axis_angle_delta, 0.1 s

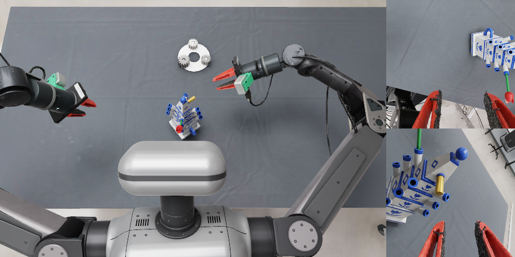R 457 -124 288, -14 90 -41, 58 41 71, 25. L 339 250 374, 16 -35 -92, 48 -79 38, 34. Camera 30 -19 1142, 31 -2 -95, -3 -100 1

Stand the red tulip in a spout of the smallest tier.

done
